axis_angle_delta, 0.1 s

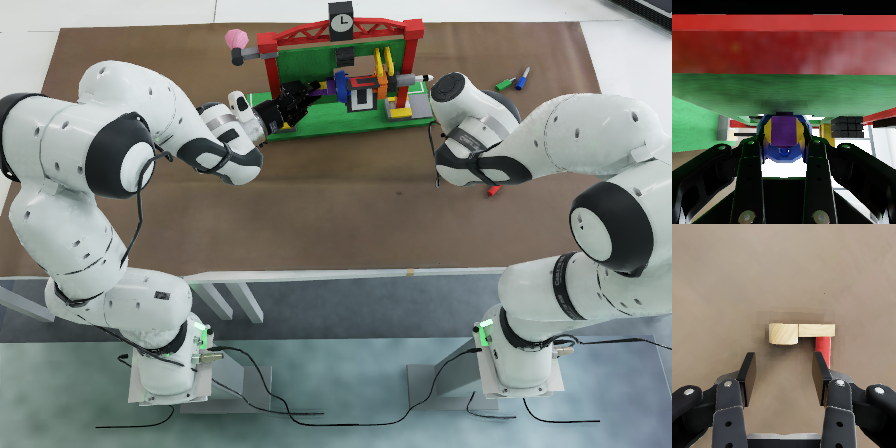R 384 -348 61, 6 -43 -90, -66 -70 29, 49. L 536 60 165, 58 -82 -1, 1 -1 100, 34. Camera -249 16 1089, 42 0 -91, -2 -100 -1

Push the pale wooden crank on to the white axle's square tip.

right position: 0.0 -0.2 -0.4; rotation: 0.02 -0.98 -0.18 0.5; gripper: 5.4
left position: 0.0 0.0 0.0; gripper: 0.0
